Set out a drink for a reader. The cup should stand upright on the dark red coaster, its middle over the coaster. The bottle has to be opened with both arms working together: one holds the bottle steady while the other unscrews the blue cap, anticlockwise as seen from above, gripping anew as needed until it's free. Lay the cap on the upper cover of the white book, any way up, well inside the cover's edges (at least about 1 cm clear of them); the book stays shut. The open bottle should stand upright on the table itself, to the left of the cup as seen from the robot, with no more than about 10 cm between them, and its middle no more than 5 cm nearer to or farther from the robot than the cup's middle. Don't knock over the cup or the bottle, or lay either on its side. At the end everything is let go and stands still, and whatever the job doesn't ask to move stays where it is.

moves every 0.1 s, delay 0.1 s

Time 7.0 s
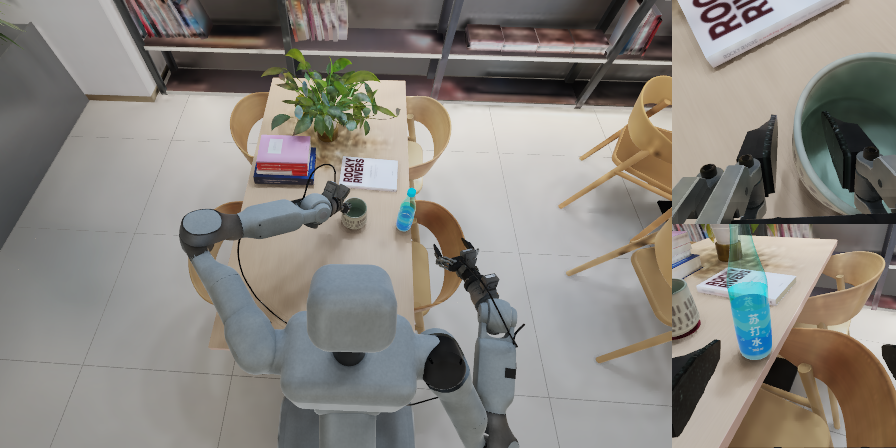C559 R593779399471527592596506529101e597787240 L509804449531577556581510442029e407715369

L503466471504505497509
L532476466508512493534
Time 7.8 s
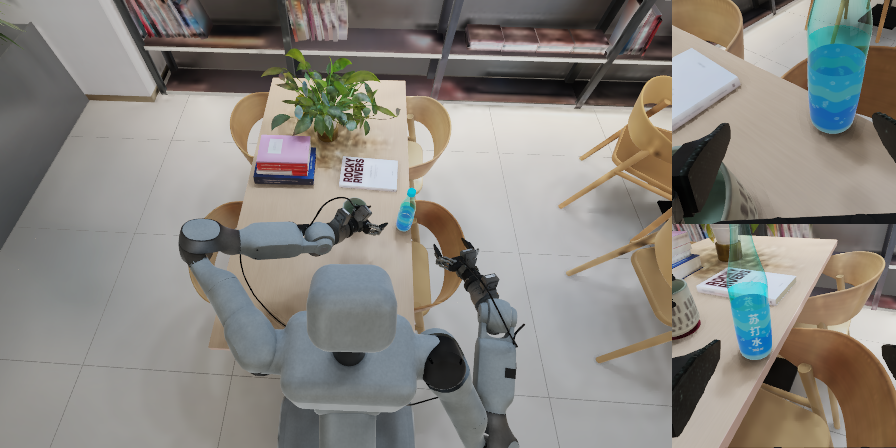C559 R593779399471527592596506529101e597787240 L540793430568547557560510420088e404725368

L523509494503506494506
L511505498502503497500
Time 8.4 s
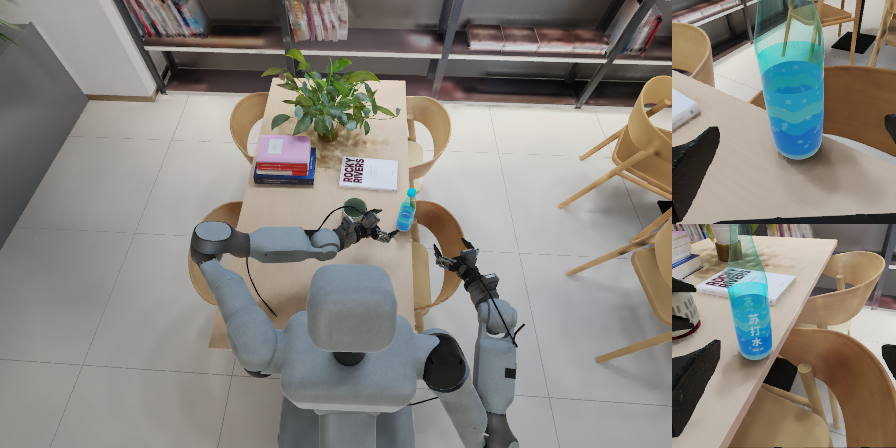C559 R593779399471527592596506529101e597787240 L552796426578537551552508415100e409733371

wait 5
L508503505
L516507509
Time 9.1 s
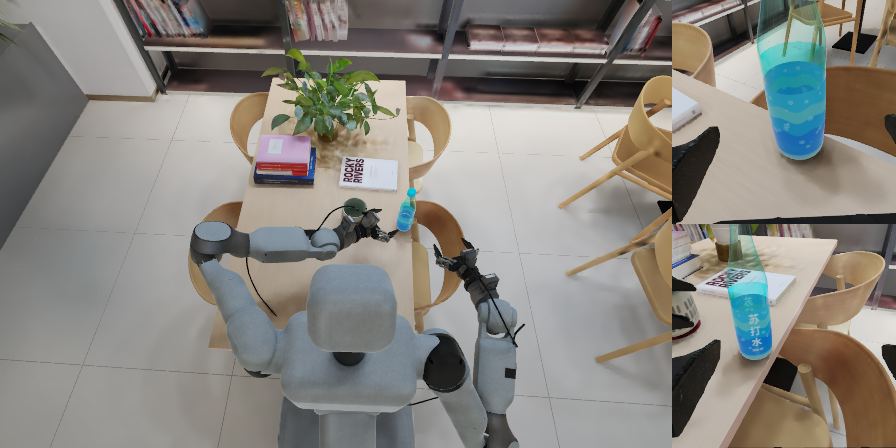C559 R593779399471527592596506529101e597787240 L552796427578537551552508415100e410734371

L524511513
L528514516
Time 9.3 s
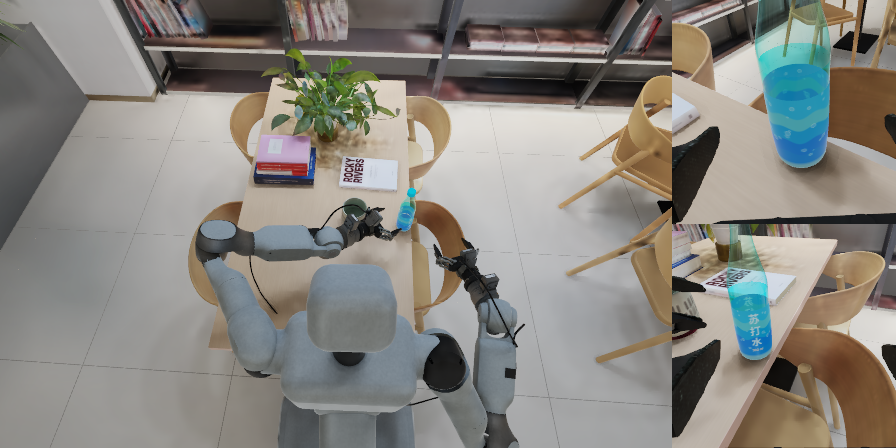C559 R593779399471527592596506529101e597787240 L556798429578537551552509415100e413735373

L529514518
L529514518
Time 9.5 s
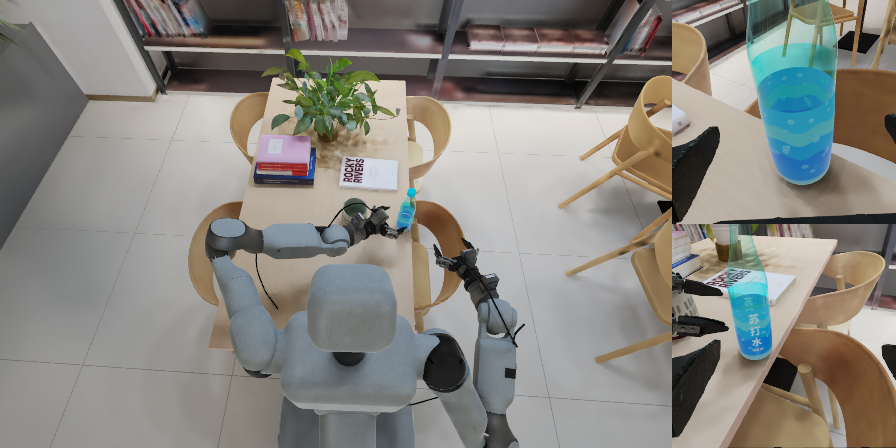C559 R593779399471527592596506529101e597787240 L562800432578537551552509415100e419737376

L523511515e523517506
L517509512e517516503
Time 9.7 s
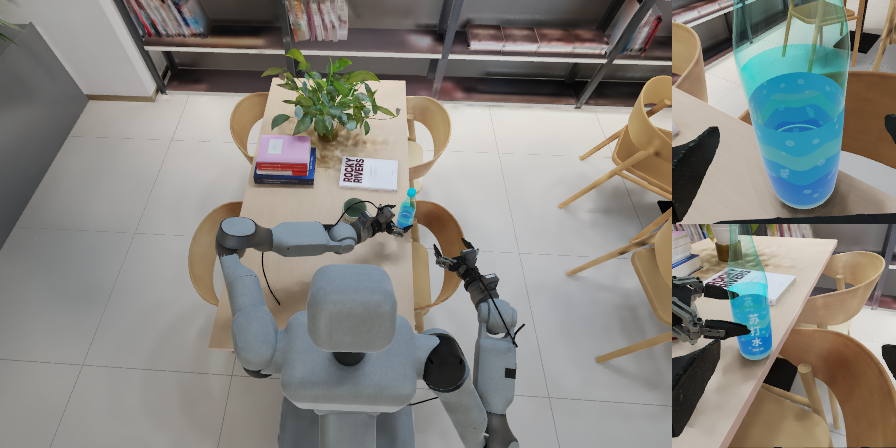C559 R593779399471527592596506529101e597787240 L567803435578537551552509415100e425739378

L509505506499499500460
L504502501499500500460
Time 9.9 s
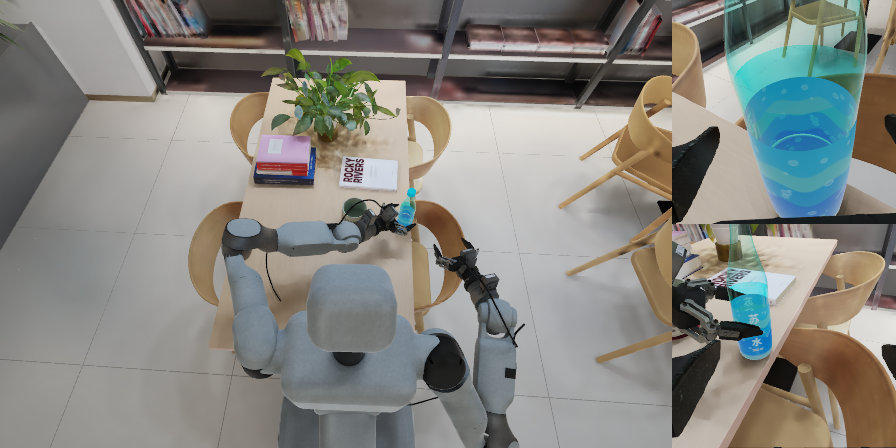C559 R593779399471527592596506529101e597787240 L570805437577537551552508415095e428742378

L501500499500500500460
L501500500500500500460
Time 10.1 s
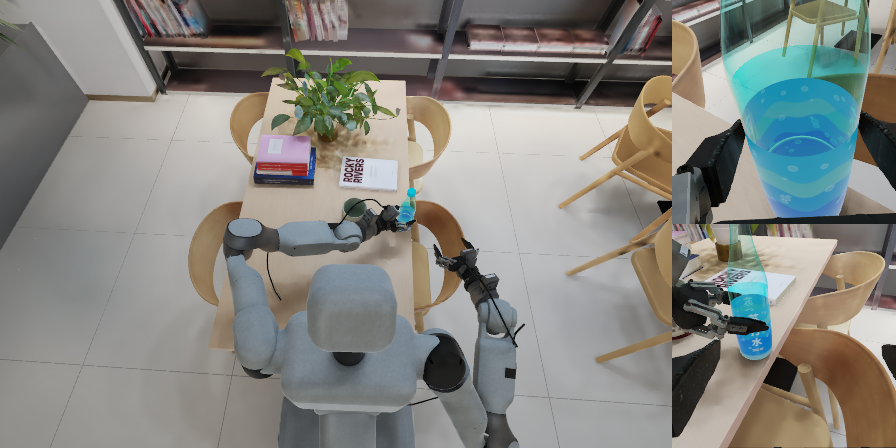C559 R593779399471527592596506529101e597787240 L570805437577537551552508415070e428742378

L501500499500500500460
L501500499500500500460
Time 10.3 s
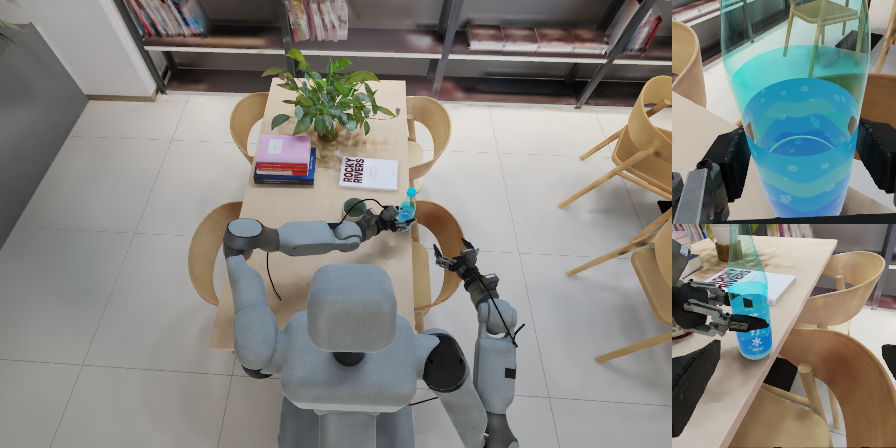C559 R593779399471527592596506529101e597787240 L570805438577537551552508415058e428742378

L501500499500500500460
L501500499500500500460
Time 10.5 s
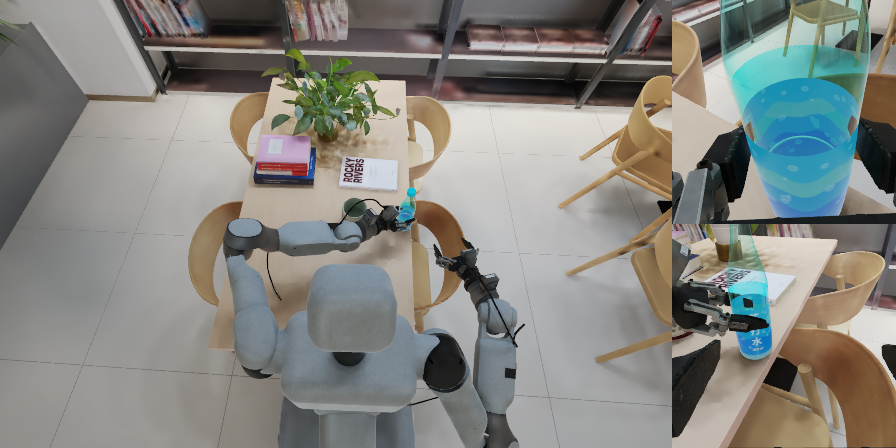C559 R593779399471527592596506529101e597787240 L570805438577537551553508415058e428742378

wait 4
L496491496
L492483493
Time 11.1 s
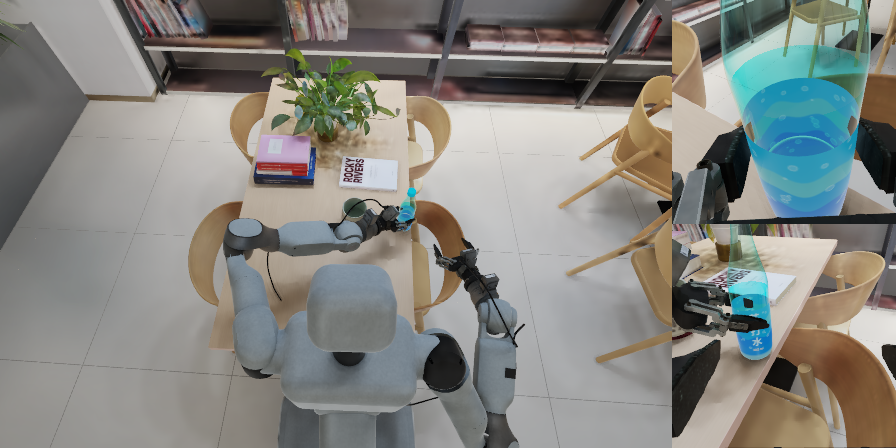C559 R593779399471527592596506529101e597787240 L570805437577538551552508415058e428742378

Re512487494 L476483482
Re516483493 L463487472501498499490
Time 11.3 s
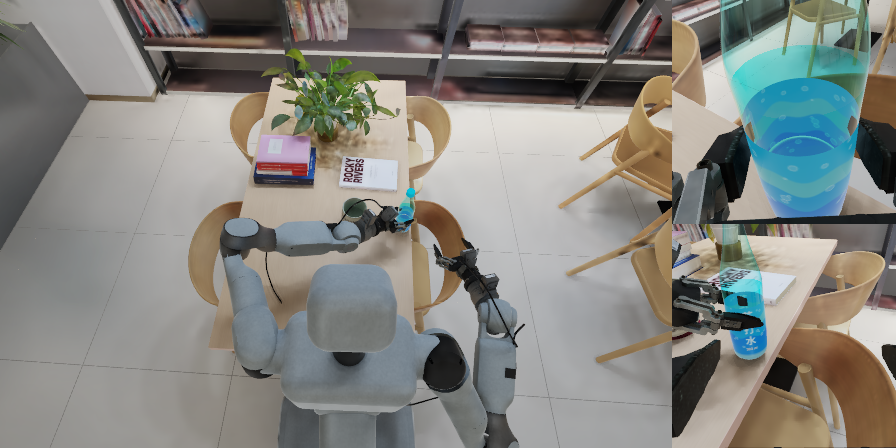C559 R593779399471526592596506529101e597786240 L567802435577538551553508415058e424741377

R490500504498499499500 L453494463500497500490e450503474
R482494510498498499500 L451497457499498500490e447505468
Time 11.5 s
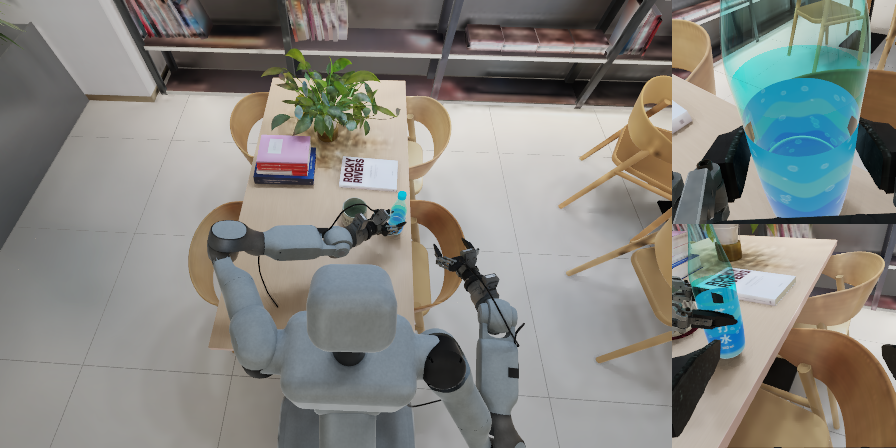C559 R593779399471527592596505529101e600783239 L561800432576537553554509417058e418739375

R464484519497495499494e542488528 L445497465499498499490
R454481526495495499494e554485544 L441497473500498499490
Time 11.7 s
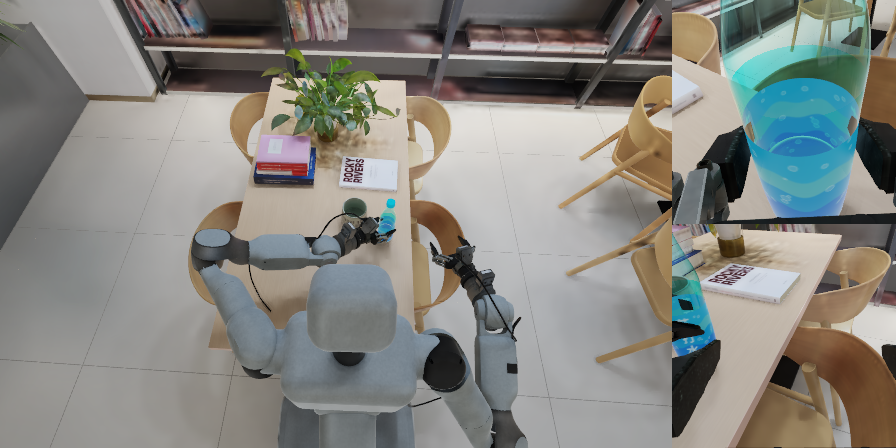C559 R589778402470530590595506530100e605783244 L547800422575538555556509418058e405740367

R443480527495494497490 L437499484500497499490
R438479528495494497493 L436499491500497500490e452496446
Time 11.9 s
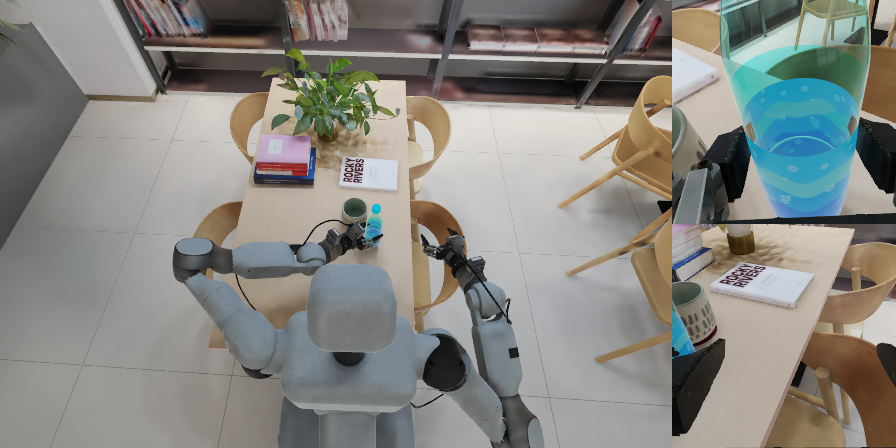C559 R579775407468534588594506532095e616780254 L535800418574537556558508419058e394739358

R436480527495495497491e565449587 L435498503500496500490e458497444
R438485524494496496494e546453596 L435498511500496499490
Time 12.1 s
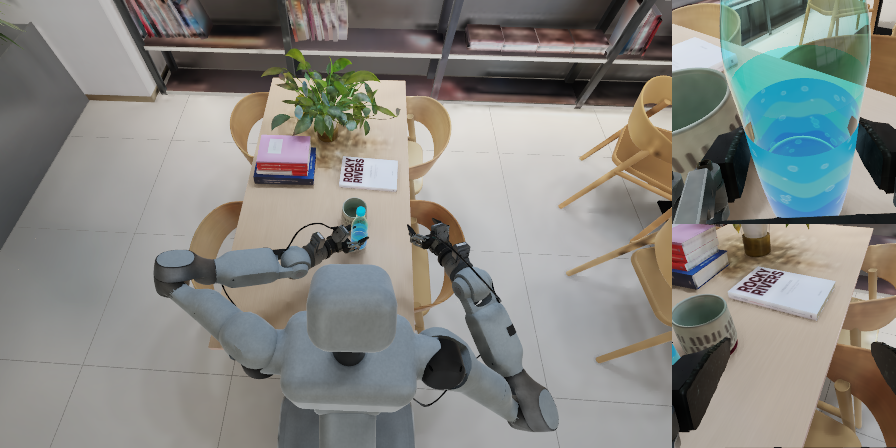C559 R567770414465538586593507535089e627775270 L521800416573538557559508420058e384737348

R438487522494498497491 L440498526500496499490
R437487523494500497493e498482611 L444500540500495500490
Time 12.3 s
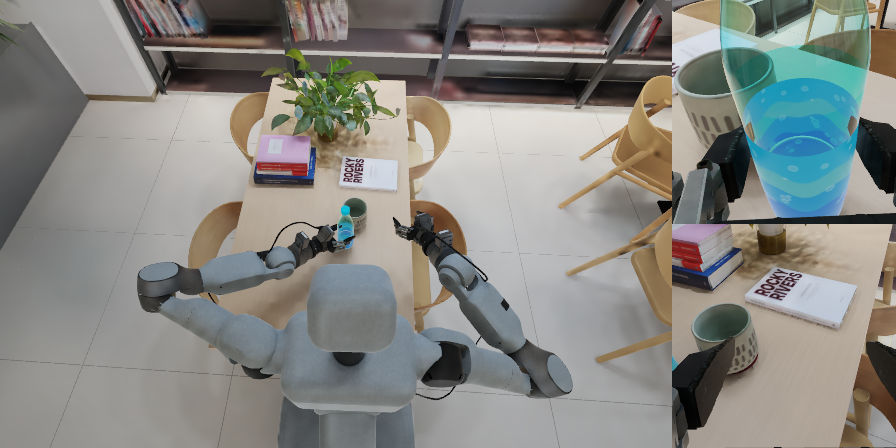C559 R555767418464542584593506537084e635768288 L509800418572538558560507421058e378736338

R432487523494502497490e479486618 L456498553502494501490
R428489522493503496493e457493621 L466498559502495501490e503507505
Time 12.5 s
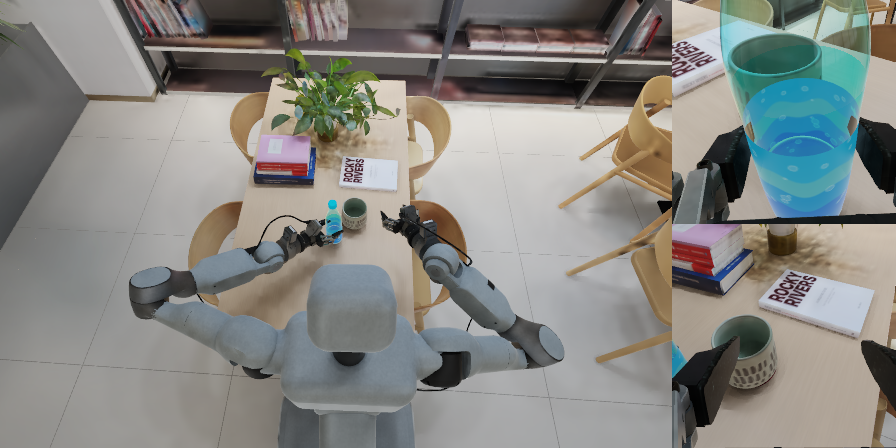C559 R547765421464544582593507537080e635767302 L502800424571538559562506422058e376734335

R426491518494504496490e437497612 L478501549501497500490e506510509
R432493515495506497493 L481506539501497500490
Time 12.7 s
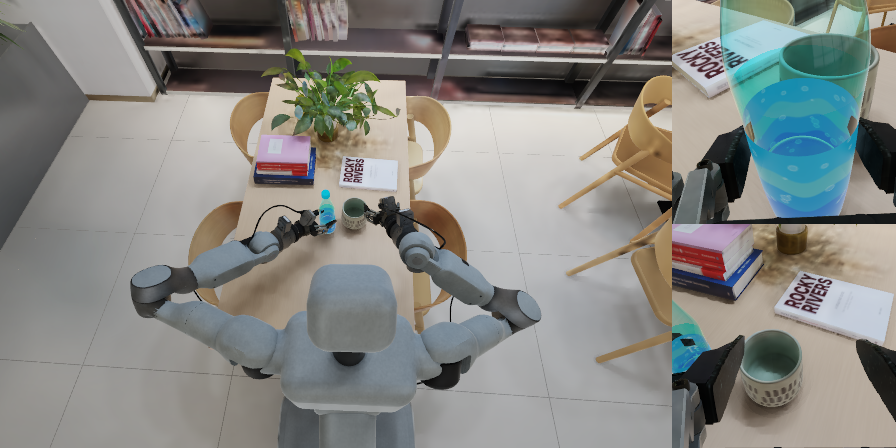C559 R528761427468549581594506533073e623766333 L494800437569538562564508424058e377736336

R440501512494509498490 L489512520
R440504510494510499493e463389570 L495513508
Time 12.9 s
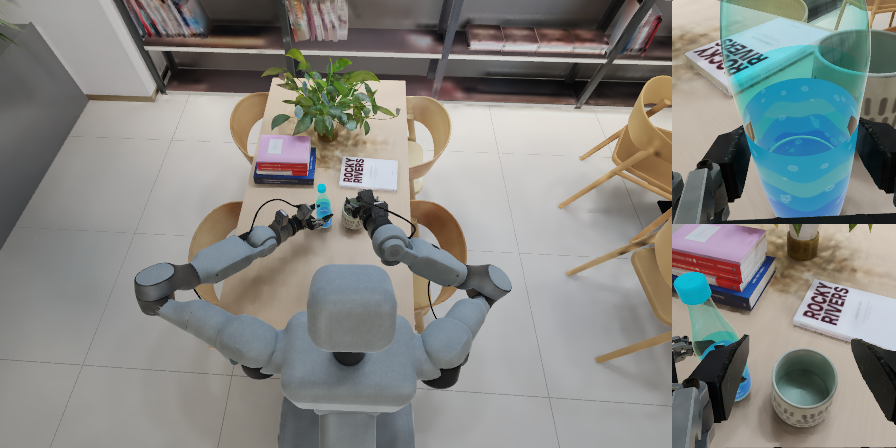C559 R517759430471550582595505530069e611766348 L492802442568538563565508425058e378737338

R456505511496511496492 L499509501
R467504512497511495495 L499503501
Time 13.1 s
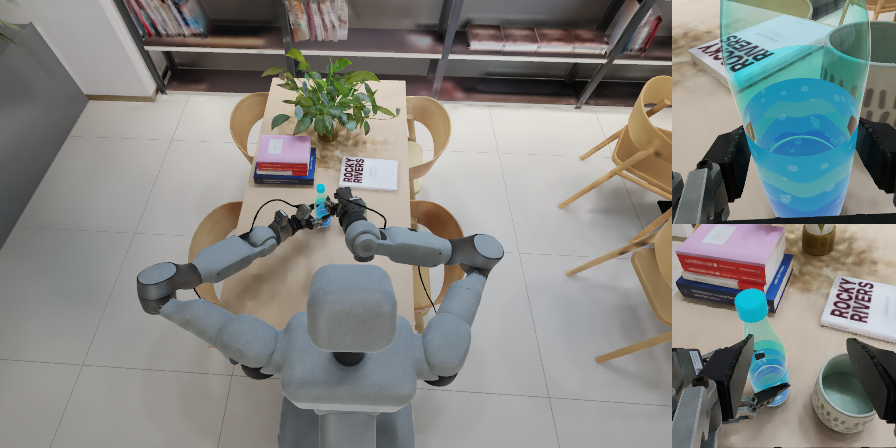C559 R499758431475553581597508524062e600740365 L491804444568537564566508425058e379738339

R480507508496510497495e459432516 L498501501
R490506507497509498500e470454507 L498501501
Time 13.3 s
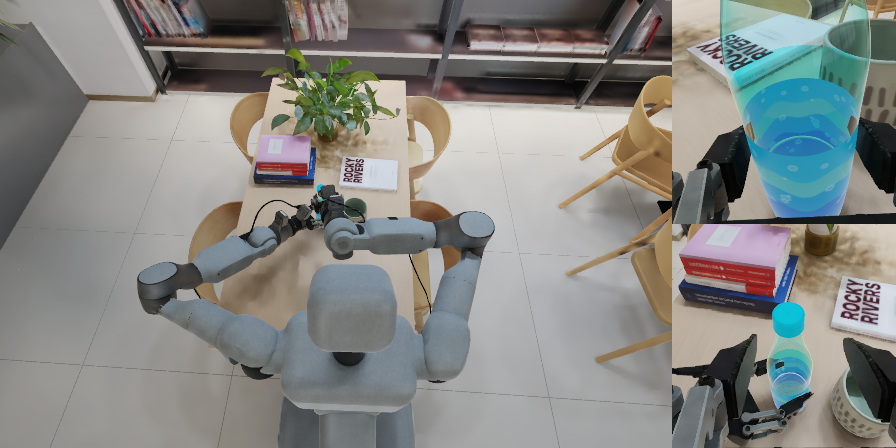C559 R490758432480555581598506520058e591722372 L491804444568537563566508425058e379738339

R503507506498506499500 L498501501
R509508503498504499500 L498501501
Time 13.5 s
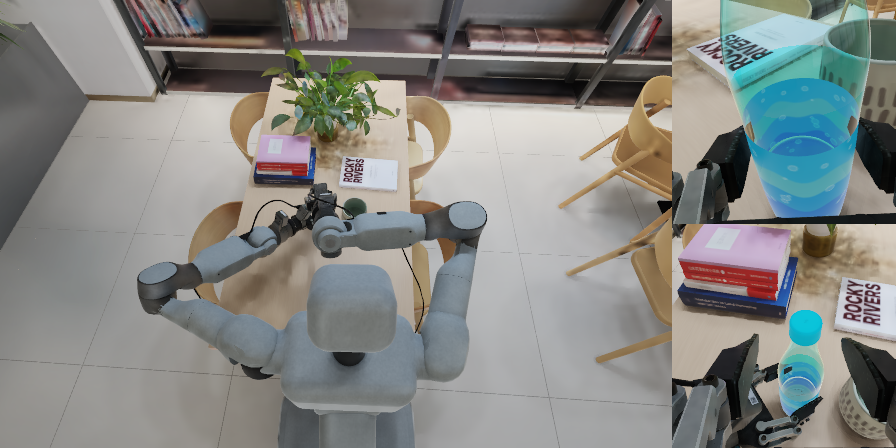C559 R486757433483555582598505517057e585714373 L491804444568537563566508425058e379738339

R513510501497504500500
R512510501497504500500
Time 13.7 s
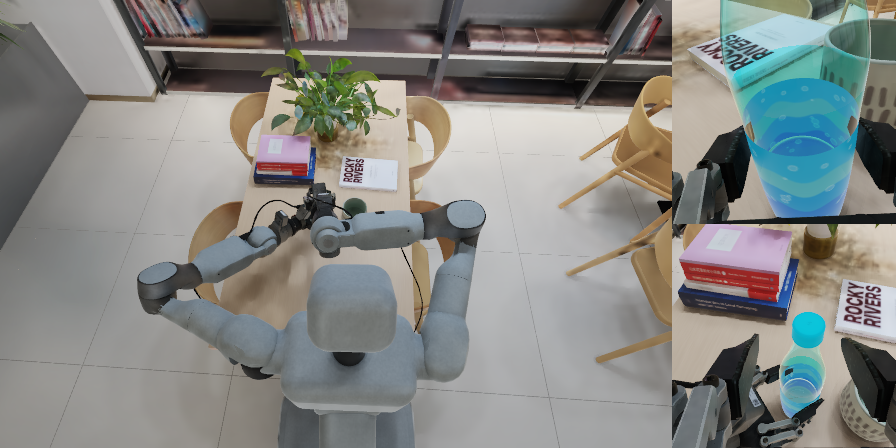C559 R486757434484555582598505517056e584713373 L491804444568537564566508425058e379738339

R511510500497504500500
R511510500497504500500
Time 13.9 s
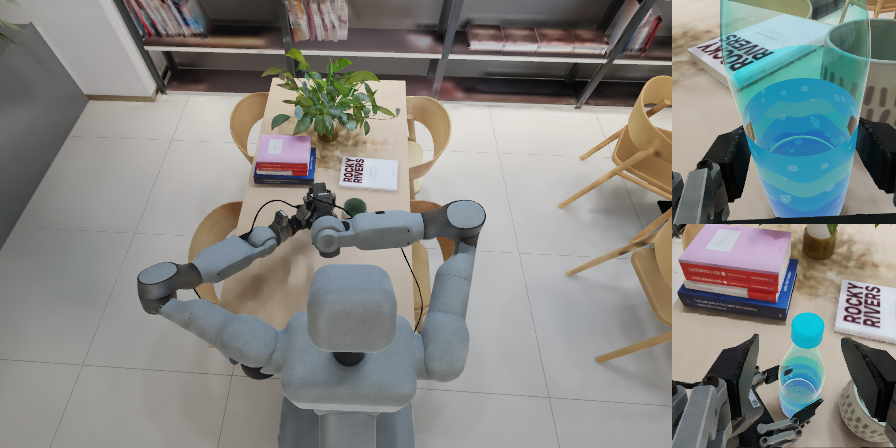C559 R487758434484555582599505516056e584713373 L491804445568537564566508425058e379738339

R508508500497503501500
R506505501
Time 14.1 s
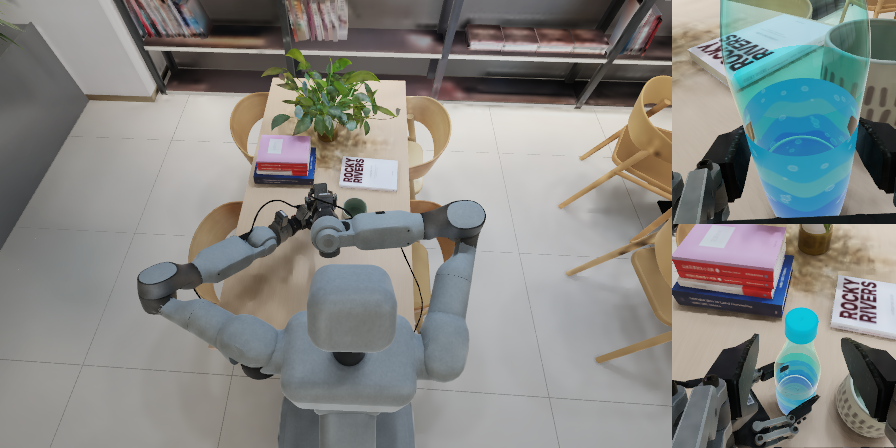C559 R488758434485556582599505515056e584713373 L491804445568537564566508425058e379738339

R503502501
hold
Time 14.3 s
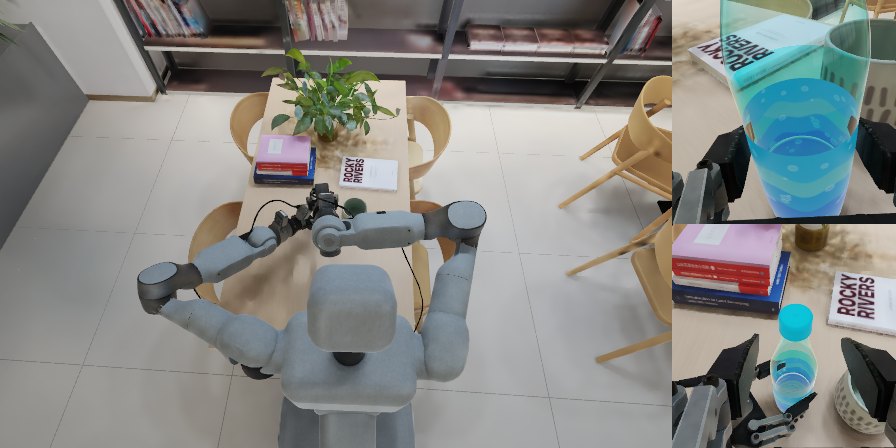C559 R489760434486557581599505513056e585713373 L491804445568537564566508425058e379738339

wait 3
R499505507
R498510515
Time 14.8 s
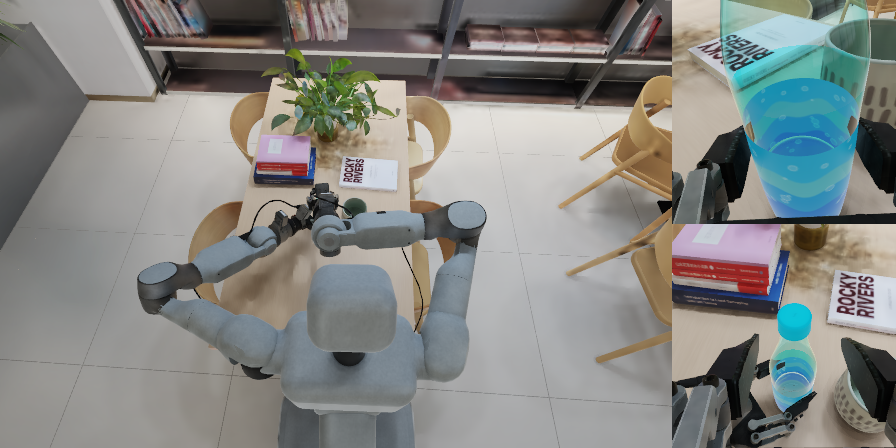C559 R489760434486557581599506513056e585714373 L491804445568537564566508425058e379738339

R497515521501500499494e496489500
R496516522500500499494e494485500
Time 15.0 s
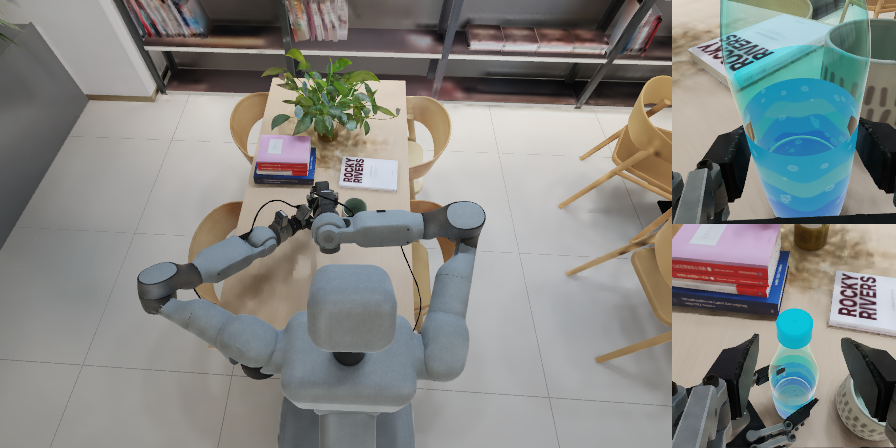C559 R488762438486557581599506513056e585714373 L491804445568537564566508425058e379738339

R499512521501500499494
R499510519
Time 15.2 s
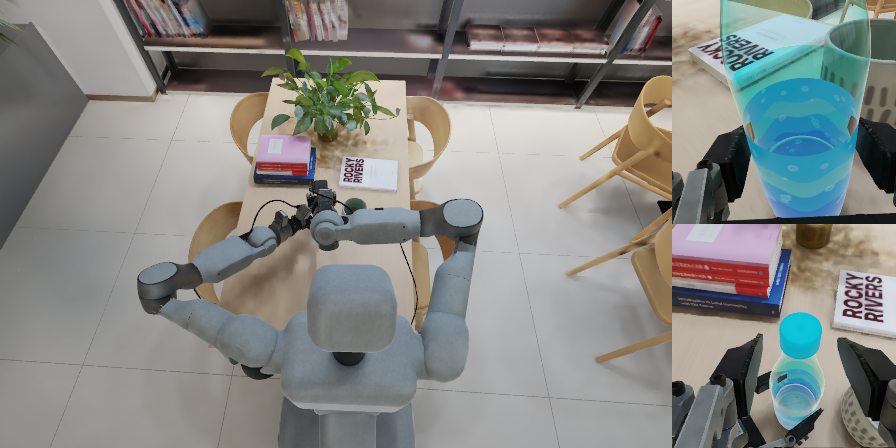C559 R488765442486557581599506513051e583712373 L491804445568537564566508425058e379738339

R498508509500500499460
R499503503500500499460e497493500
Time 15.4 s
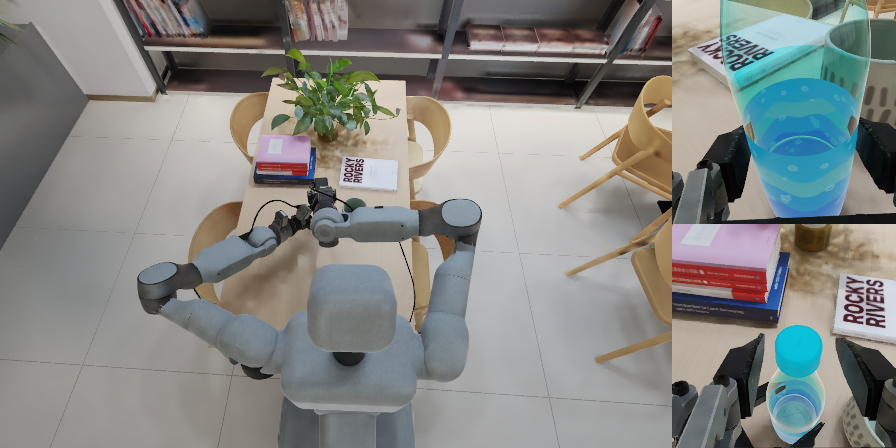C559 R488767445487557581599506512044e583712373 L491804445568537564566508425058e379738339

R498500500500499500462e499492499
R500500500500499500473
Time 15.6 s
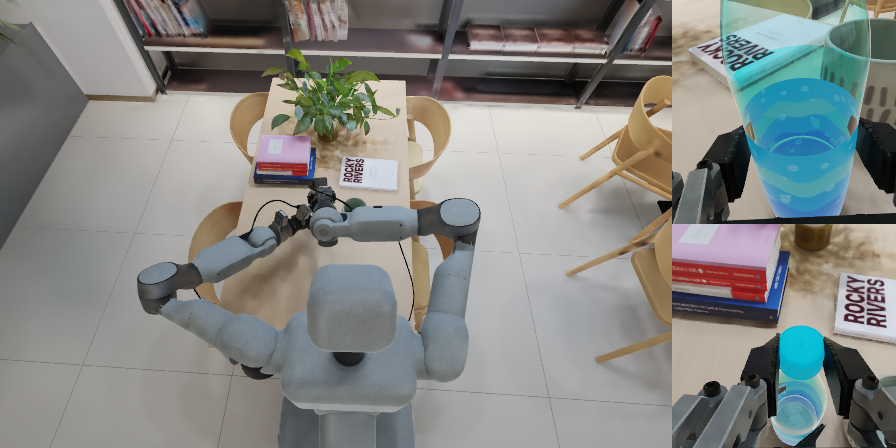C559 R487768445487557581599506513028e582711374 L491804445568537564566509425058e379738339

R500500500500500500473
R500500500500500500473
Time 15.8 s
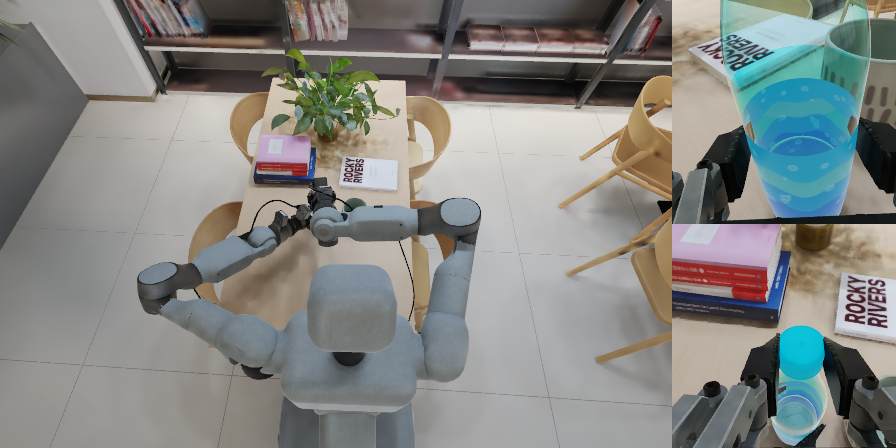C559 R487768445486557581599506513028e582711373 L491804445568537564566509425058e379738339

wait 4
R500500500500495500490
R499500500500491500490
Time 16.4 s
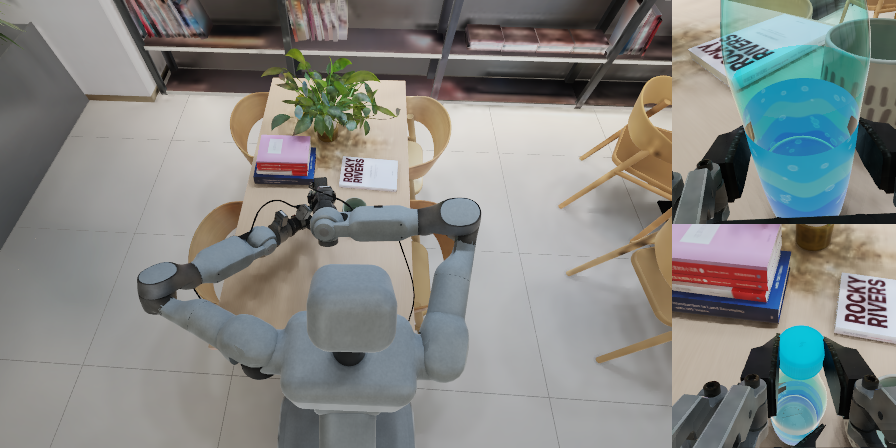C559 R487768445486557581599506513028e582711373 L491804445568537564566509425058e379738339

R499500499500485500490
R499500499500481499490
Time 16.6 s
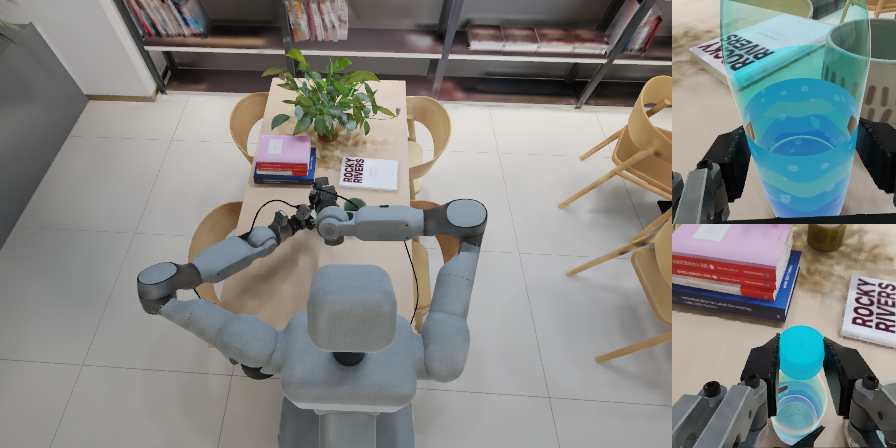C559 R487768446481557580598506519028e586711372 L491804445568537564566508425058e379738339

R500500498500479500490
R500500498500477500490
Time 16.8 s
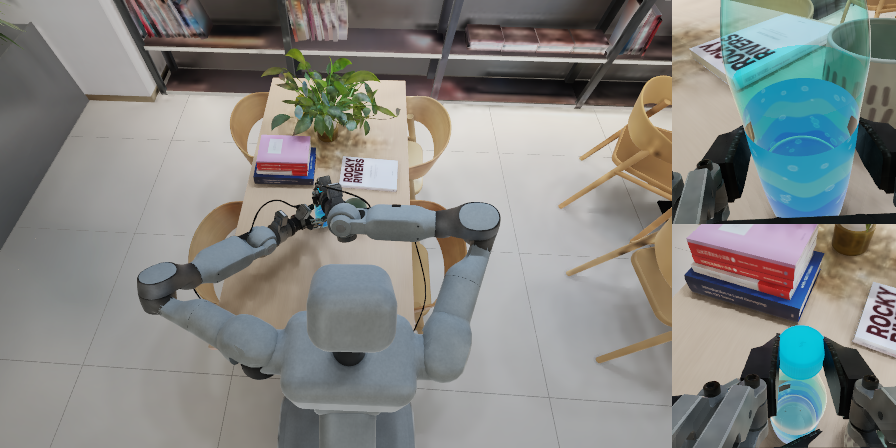C559 R486768446467557575593505537028e596711368 L491804445567537564566508425058e379738339

R500500499500477500490
R500500499500478500490
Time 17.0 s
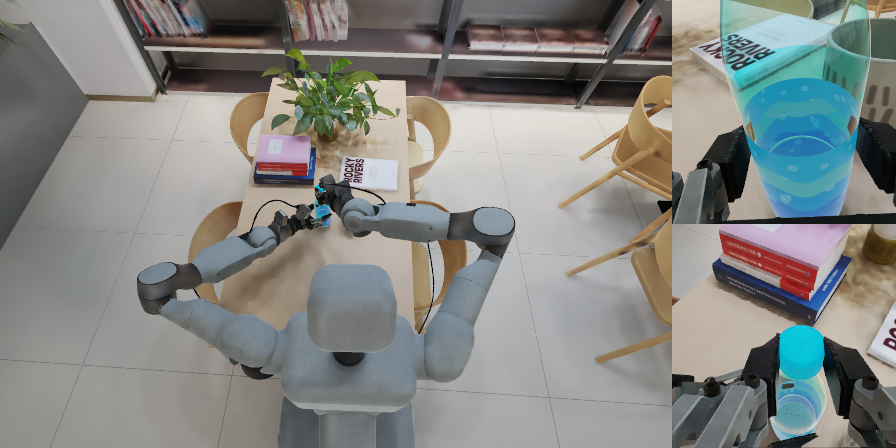C559 R485768445454557568585505553028e603711364 L491804445567537564566509425058e379738339

R501500499500478500490e523506486
R501500499500478500490e517504489
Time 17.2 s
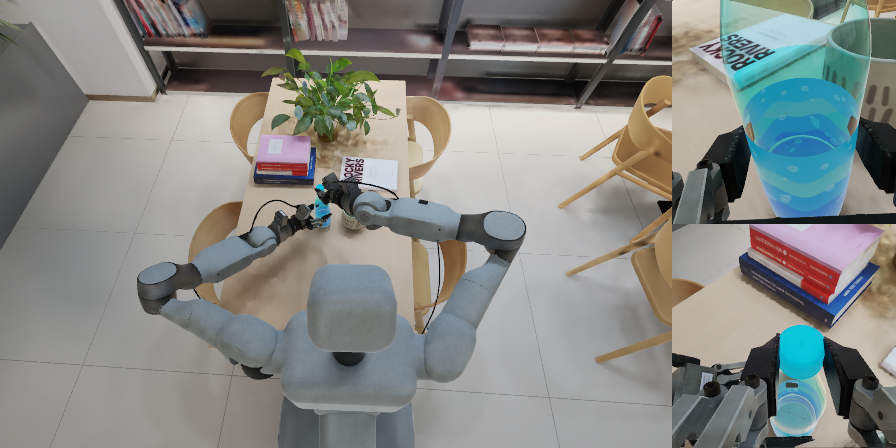C559 R484768445443557559574505567028e609711361 L491804445568537564566509425058e379738339

R501500500500478500490
R501500501500478500490
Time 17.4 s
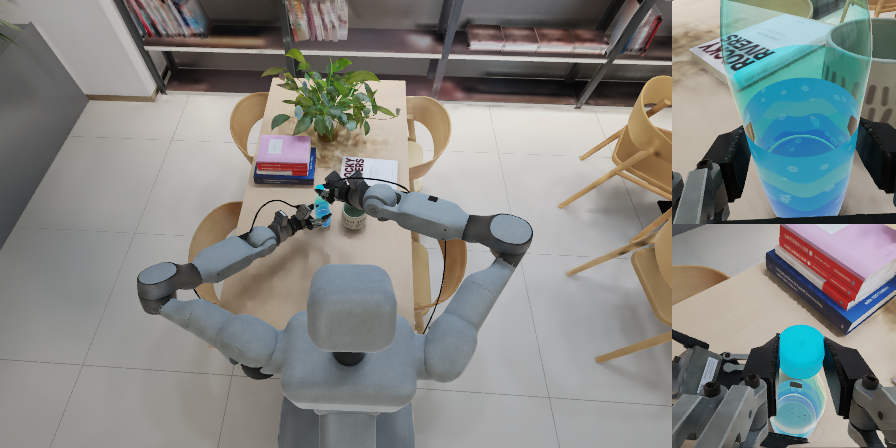C559 R484768444436557551565505576028e611712359 L491804445568537564566509425058e379738339

R502499501499478500490
R502499502499478500490
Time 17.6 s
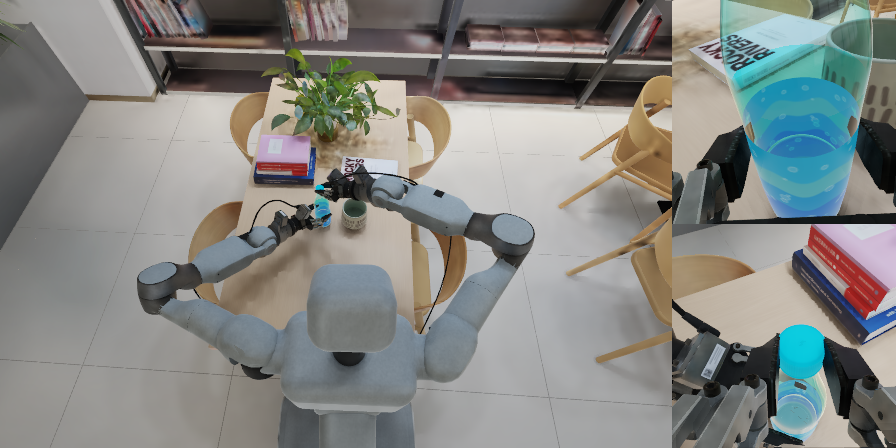C559 R483768443426557536547505588028e612712358 L491804445568537564566509425058e379738339

R501499503500478500490
R501499503500478500490
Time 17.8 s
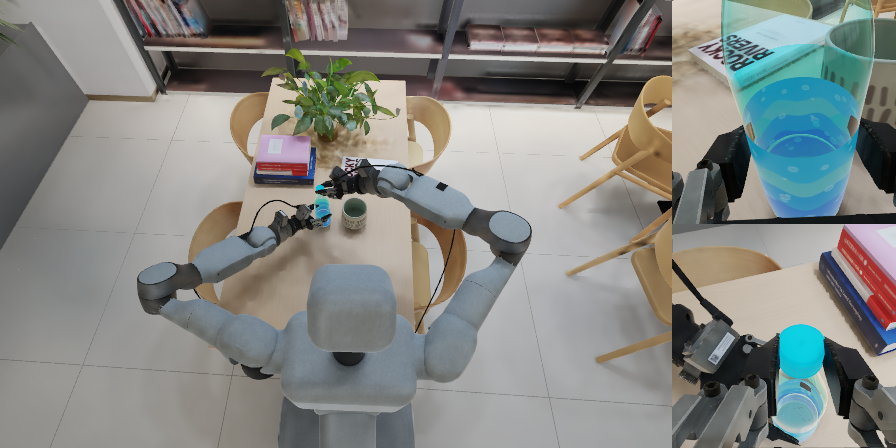C559 R483767443422557526535506593028e611711359 L491804445568537564566509425058e379738339

R502498503500478500490
R502498503500478500490
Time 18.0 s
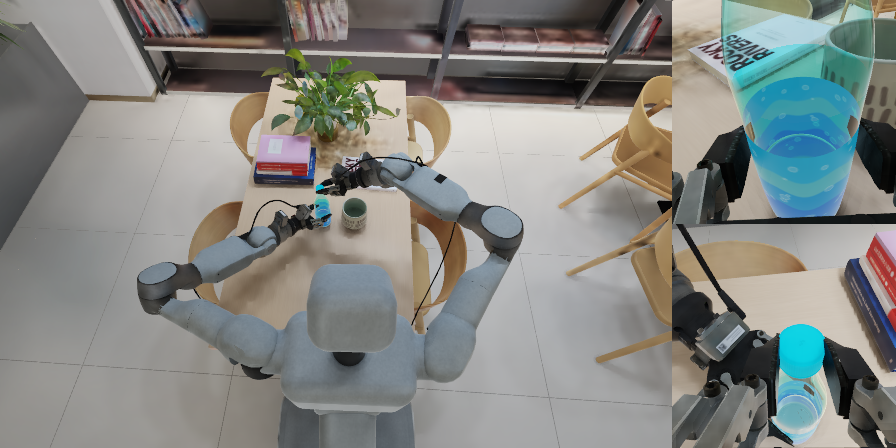C559 R482766442418556508514506599028e605710363 L491804445568537564566509425058e379738339

R502501504500484499490
R502502505500489499490
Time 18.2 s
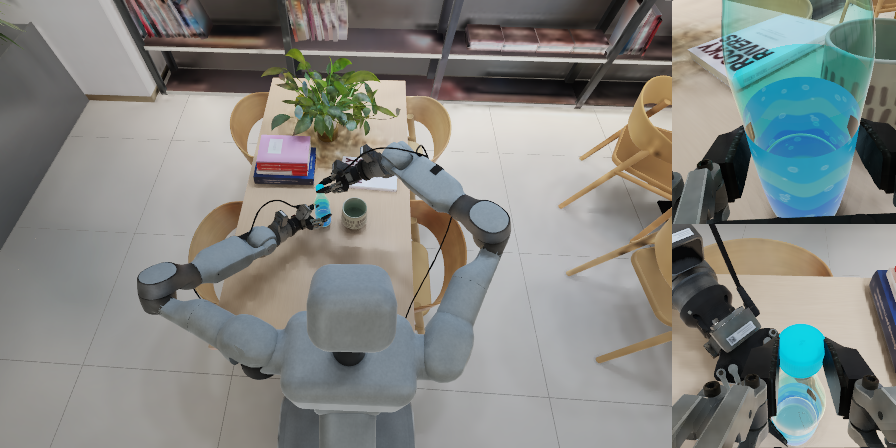C559 R482766441417556495498506600028e599710367 L491804445568537564566509425058e379738339

R501497504500494500490
R501493505
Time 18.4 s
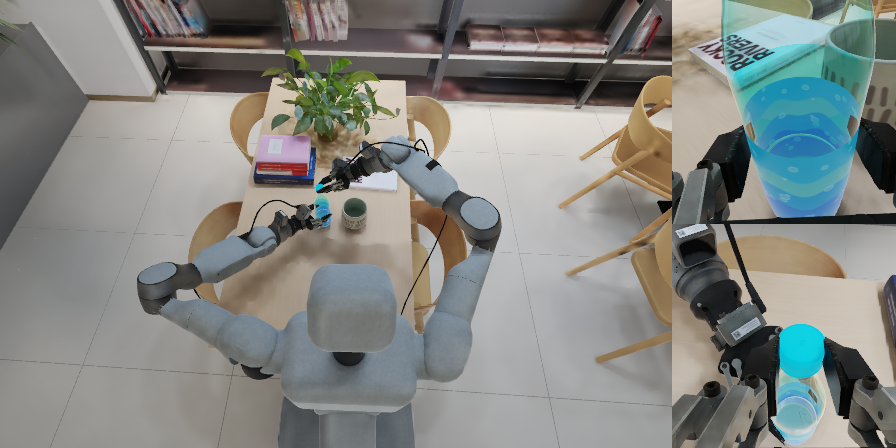C559 R482765441418557489491506599028e595711369 L491804445568537564566508425058e379738339

R501489503
R501486503
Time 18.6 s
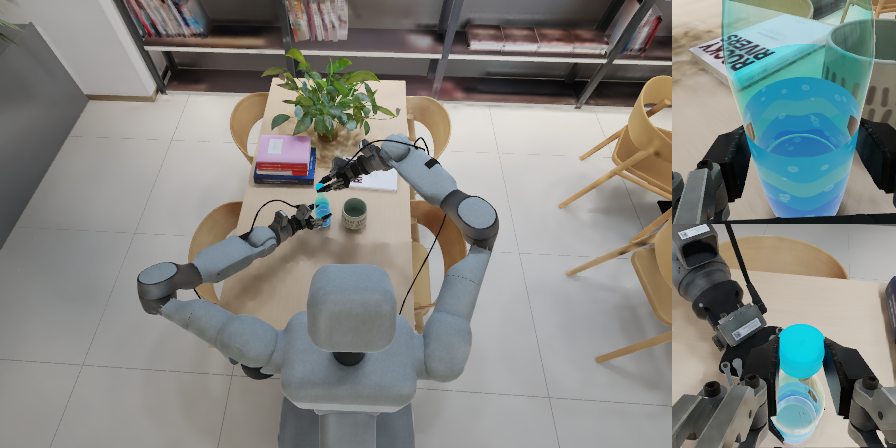C559 R482765441418557488490506599028e594710369 L491804445568537564566508425058e379738339

R501490502e502501499
R499496500e502504500
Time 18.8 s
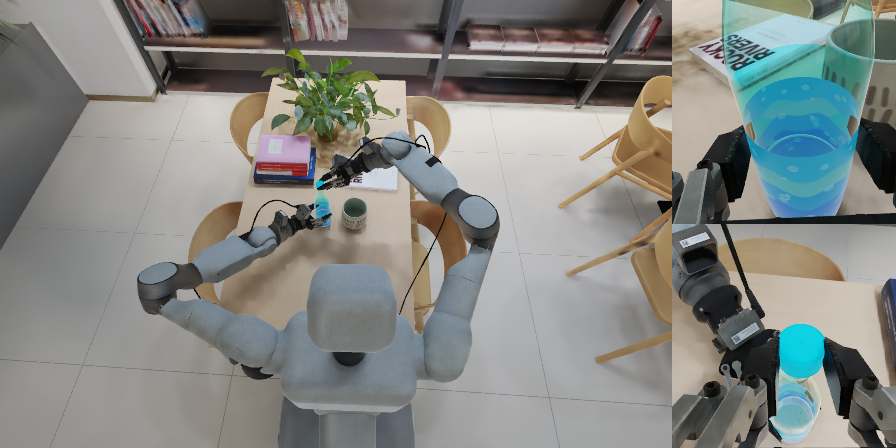C559 R483762442418557489490506599028e594710369 L491804445568537564566508425058e379738339

R500499499
R501501500
